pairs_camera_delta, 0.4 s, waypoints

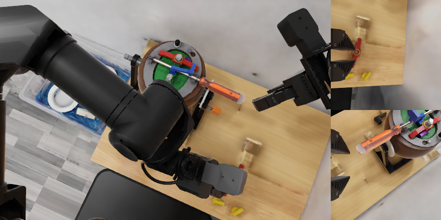R 232 -24 670, -25 18 95, 84 -46 30, 43. L 145 177 706, 55 30 78, -31 94 -14, 19. Camera 884, 0 -23 -97

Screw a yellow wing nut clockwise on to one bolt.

R: position x=+0 y=+0 z=+0 grip=+1 | L: position x=-6 y=+61 z=+49 rotation rx=-2.8 ry=-4.3 rz=-1.2 grip=+1
